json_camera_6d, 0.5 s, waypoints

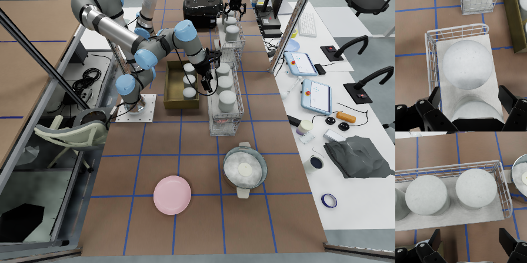R 70 -236 904, 38 48 79, -7 87 -49, 87. L 251 -778 1239, -2 78 62, -100 -6 4, 87. Camera 1008, -1 -49 -87
{"right": {"position": [0.070, -0.236, 0.904], "rotation": [0.922, -0.128, -0.365, -0.074, 0.868, -0.492], "gripper": 0.087}, "left": {"position": [0.251, -0.778, 1.239], "rotation": [-0.068, 0.617, -0.784, -0.997, -0.061, 0.038], "gripper": 0.087}}

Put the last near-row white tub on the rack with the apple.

{"right": {"position": [0.070, -0.237, 0.905], "rotation": [0.923, -0.128, -0.362, -0.069, 0.871, -0.486], "gripper": 0.088}, "left": {"position": [0.251, -0.796, 1.218], "rotation": [-0.070, 0.621, -0.781, -0.997, -0.060, 0.041], "gripper": 0.088}}
